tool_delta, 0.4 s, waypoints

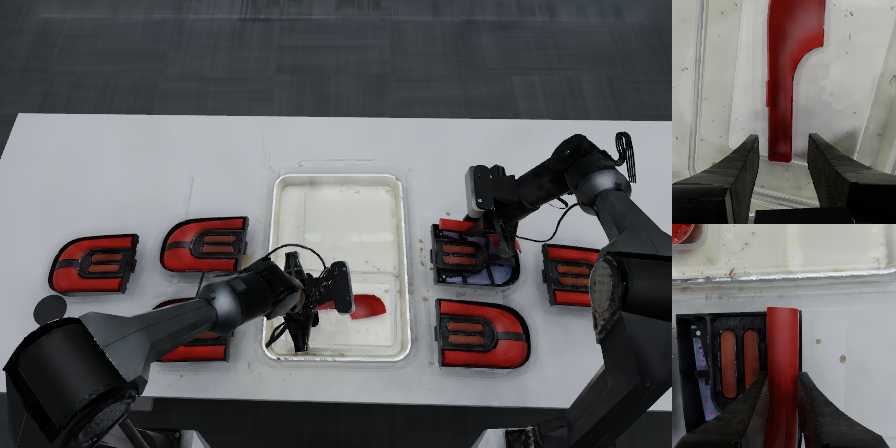R 228 766 364, -46 89 0, 4 2 100, 20. L -62 808 234, 14 97 18, 12 17 -98, 36. Camera 856, -1 90 43, 100 2 0

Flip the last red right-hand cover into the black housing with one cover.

R497499511501500498480 L501498527504504502499
